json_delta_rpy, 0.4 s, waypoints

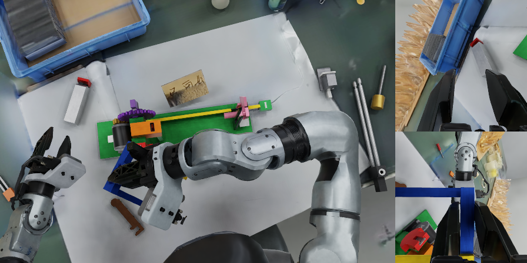R 218 116 247, 6 87 -50, 46 42 78, 14. L 350 235 106, 85 -36 -37, -51 -43 -75, 33. Camera 155 4 824, 17 -5 -98, -30 -95 0

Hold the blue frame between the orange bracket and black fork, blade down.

{"right": {"position": {"x": 18.6, "y": 5.1, "z": 9.9}, "rotation": {"roll": 6.2, "pitch": -1.4, "yaw": -4.8}, "grip": 0.00}, "left": {"position": {"x": -0.2, "y": 0.2, "z": -0.4}, "rotation": {"roll": -0.1, "pitch": -0.1, "yaw": 0.1}, "grip": 0.41}}
